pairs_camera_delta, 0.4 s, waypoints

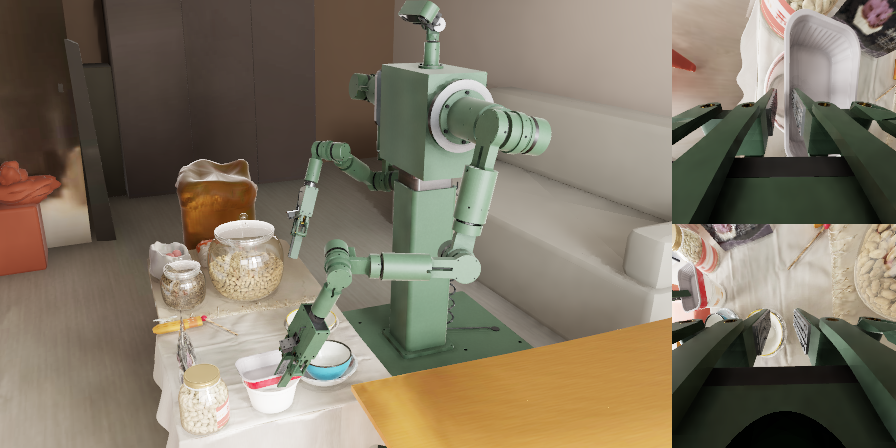R -134 93 1926, -23 97 -10, -25 4 97, 29. L -134 380 1507, -41 77 49, -39 -63 67, 19. Base. Camera 976, 0 -94 -34

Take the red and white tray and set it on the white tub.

R: position x=+0 y=+0 z=+0 rotation rx=+0.0 ry=+0.3 rz=+0.2 grip=+1 | L: position x=+14 y=-28 z=-17 rotation rx=+0.1 ry=+0.3 rz=-0.2 grip=+9 | base forward=+0 left=+0 turn_left=+0.0
